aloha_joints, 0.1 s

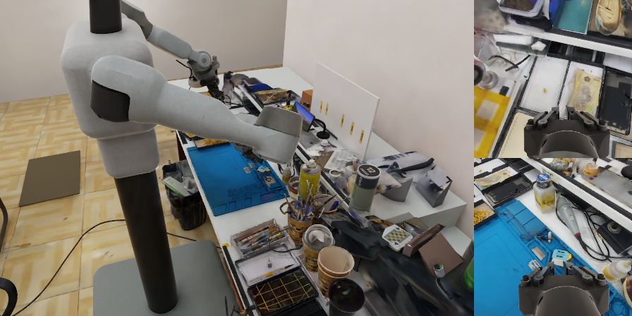R joints 11 63 -83 99 97 -21 33, 457 96 65, 38 43 -82, 76 -65 0, 20. L joints -14 -9 78 -82 -107 31 -16, 459 579 81, 41 12 -91, 28 -96 0, 15. Camera 21 -927 852, 26 78 -57, 95 -32 -1
[-0.246, -0.153, 1.361, -1.423, -1.875, 0.535, -0.285, 0.17, 0.190, 1.105, -1.443, 1.736, 1.690, -0.362, 0.572, 0.23]

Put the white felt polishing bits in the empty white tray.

[-0.246, -0.153, 1.361, -1.423, -1.875, 0.535, -0.285, 0.18, 0.178, 1.179, -1.416, 1.670, 1.724, -0.371, 0.593, 0.24]
